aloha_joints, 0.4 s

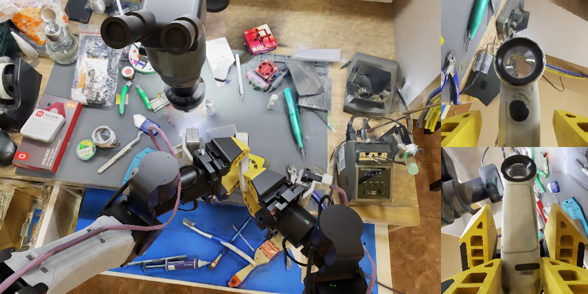R joints 13 73 20 39 -36 97, 307 -59 168, 63 75 -20, -32 2 -95, 28. L joints -29 95 36 45 24 -100, 350 -41 152, 58 -78 -23, 35 -2 94, 56. Camera 128 -30 761, 37 5 -93, 12 -99 0
[-0.501, 1.661, 0.622, 0.783, 0.424, -1.739, 0.60, 0.227, 1.271, 0.341, 0.682, -0.635, 1.685, 0.30]

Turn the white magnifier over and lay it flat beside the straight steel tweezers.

[-0.501, 1.661, 0.624, 0.781, 0.423, -1.739, 0.19, 0.227, 1.271, 0.341, 0.680, -0.635, 1.686, 0.19]
